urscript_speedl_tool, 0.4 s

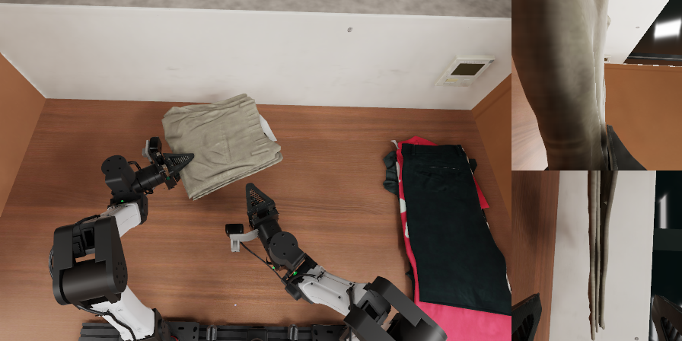R -2 719 264, -43 5 90, -4 -100 4, 82. L -164 723 370, 87 3 49, -1 -100 8, 14. Camera 904, 1 91 42, 100 -2 0

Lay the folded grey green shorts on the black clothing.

speedl(in_tool([-0.006, -0.001, 0.087, 0.05, -0.02, 0.00]), a=5) # right
rq_move(54) # right
speedl(in_tool([-0.001, 0.000, 0.000, 0.01, 0.01, 0.00]), a=5) # left
rq_move(255) # left
